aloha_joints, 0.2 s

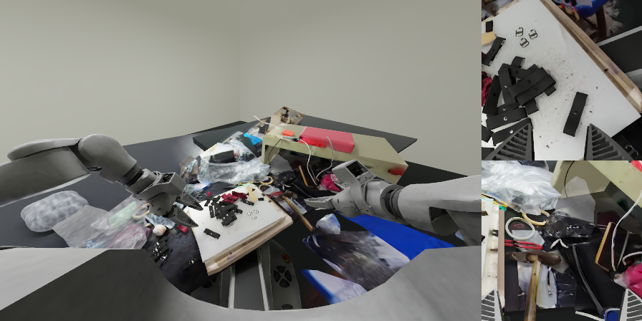R joints -138 -61 65 -166 113 -63 -55, 119 -272 222, 77 0 -64, 30 -88 35, 119. L joints 125 76 -41 -138 -22 29 -69, 82 185 146, 14 -50 -85, -98 6 -20, 53. Base. Camera -241 24 573, 86 0 -51, 0 -100 0
[2.178, 1.334, -0.710, -2.413, -0.381, 0.507, -1.202, 0.44, -2.409, -1.061, 1.132, -2.903, 1.975, -1.106, -0.960, 0.99, 0.000, 0.000, 0.000]

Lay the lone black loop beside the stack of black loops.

[2.029, 1.505, -0.538, -2.396, -0.445, 0.543, -1.187, 0.35, -2.409, -1.061, 1.132, -2.903, 1.975, -1.106, -0.960, 0.99, 0.000, 0.000, 0.000]
